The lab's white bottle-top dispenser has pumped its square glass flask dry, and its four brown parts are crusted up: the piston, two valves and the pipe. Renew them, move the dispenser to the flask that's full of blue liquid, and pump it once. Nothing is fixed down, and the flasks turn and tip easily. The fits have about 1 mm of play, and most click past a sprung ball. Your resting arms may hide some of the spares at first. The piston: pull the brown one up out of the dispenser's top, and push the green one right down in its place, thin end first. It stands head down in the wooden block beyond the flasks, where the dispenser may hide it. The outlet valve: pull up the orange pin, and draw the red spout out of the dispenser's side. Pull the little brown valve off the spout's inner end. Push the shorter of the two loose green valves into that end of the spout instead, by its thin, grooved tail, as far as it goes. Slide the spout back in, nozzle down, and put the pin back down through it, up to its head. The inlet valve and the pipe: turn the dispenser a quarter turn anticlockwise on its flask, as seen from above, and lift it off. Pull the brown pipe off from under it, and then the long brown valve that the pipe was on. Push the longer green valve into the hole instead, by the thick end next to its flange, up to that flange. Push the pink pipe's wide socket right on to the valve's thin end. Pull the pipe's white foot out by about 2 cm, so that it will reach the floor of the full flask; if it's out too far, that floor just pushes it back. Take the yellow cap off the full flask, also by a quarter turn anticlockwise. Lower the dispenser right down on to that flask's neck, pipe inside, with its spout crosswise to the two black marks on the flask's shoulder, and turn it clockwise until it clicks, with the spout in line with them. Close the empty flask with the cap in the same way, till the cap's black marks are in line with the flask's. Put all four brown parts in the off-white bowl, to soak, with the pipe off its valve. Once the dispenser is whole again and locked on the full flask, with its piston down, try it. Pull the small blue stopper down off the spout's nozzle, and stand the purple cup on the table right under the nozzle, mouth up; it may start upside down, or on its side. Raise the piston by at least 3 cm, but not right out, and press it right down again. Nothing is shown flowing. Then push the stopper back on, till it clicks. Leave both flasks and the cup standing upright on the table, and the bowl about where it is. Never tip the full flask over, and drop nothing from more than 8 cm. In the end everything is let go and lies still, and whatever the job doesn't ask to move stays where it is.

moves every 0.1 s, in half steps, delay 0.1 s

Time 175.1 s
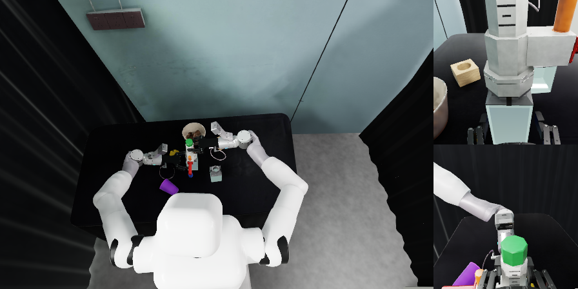C561 R468769395401516498498501600035e575737331 L466810394595529507507500400071e397745325

R500506498
R500506498
R500506498
R500506498
R500504498
R500504500
R500504500
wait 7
L504502502502502500493
L508504505502504500493
L506502504500502500460
L502502502498500500460
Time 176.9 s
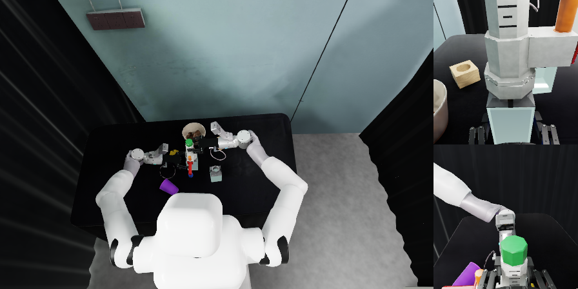C561 R468769395401516497498501600035e574737331 L467811395596529506505502400057e399746325

L498502498498500500460
L498502498500500500460
L498502498500500500460
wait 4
R500502500500508498490 L498502498500488500490
R500502500500518498490 L498502498500476500490
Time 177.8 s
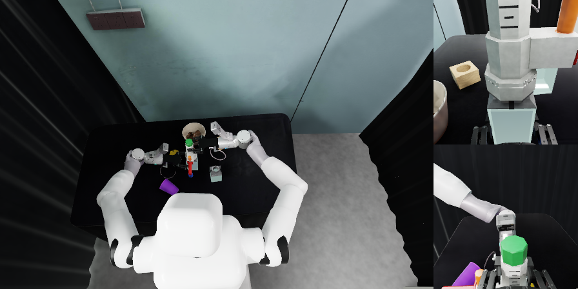C561 R468769395401517499499500600035e575737331 L467811395595529507507502400057e398745325

R504502496500524500490 L497500492498466500490
R504500494500526500490 L501500488498462500490
R504500494500526500490 L503500486498460500490
R504500494498526500490 L505500486498458500490
R504502496498526500490 L505500488500458500490
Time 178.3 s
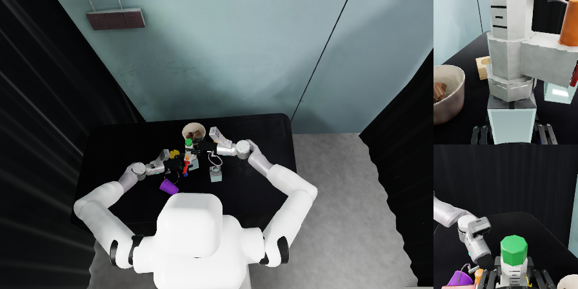C561 R467769396404517521522500598035e584738325 L467811395587529539540502408057e382741314

R504500496500526500490 L505500488500458498490
R504500496498528500490 L505500490498458498490
R504500496498528500490 L507502488498458498490
R504500496498528500490 L507502490498458500490
R502500498498528500490 L507502492498458500490
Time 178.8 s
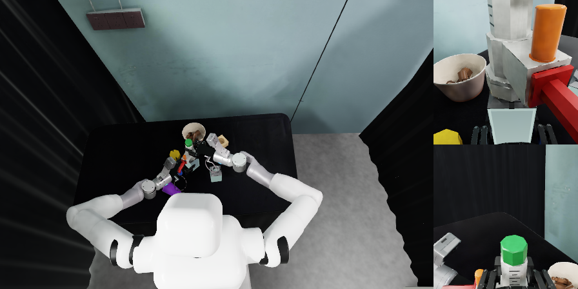C561 R468769396412517545546500589035e588740320 L467810394565529570573501432057e377742306

R502500498500522500490 L508502494500468500490e513532487
R502500500500518500490 L508502494500478500490e513528489
R502500500498510500490 L506502496498488498490
Re499510492 L506502498
Re500510494 L506502498
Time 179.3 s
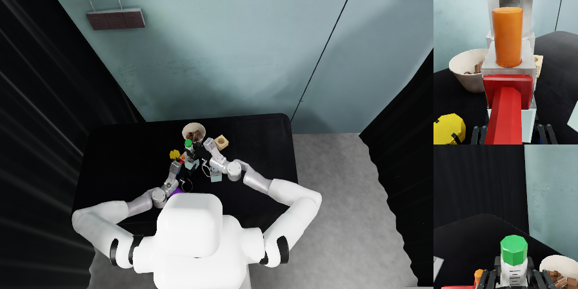C561 R468770396420517558559500581036e589742318 L467810393549529583586501449057e379747303

L504502498
L504500498
L504500498
hold
hold
